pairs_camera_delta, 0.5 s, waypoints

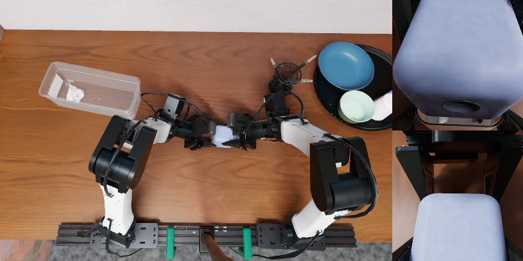R 100 16 882, -83 13 55, 7 -94 34, 57. L 55 23 915, 86 22 47, -5 94 -35, 56. Camera 895, 1 -33 -94

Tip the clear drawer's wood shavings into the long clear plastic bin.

R: position x=+3 y=-1 z=-2 rotation rx=-0.5 ry=-0.2 rz=+0.6 grip=-41 | L: position x=+3 y=-14 z=-4 rotation rx=+1.9 ry=+0.5 rz=-0.2 grip=-41
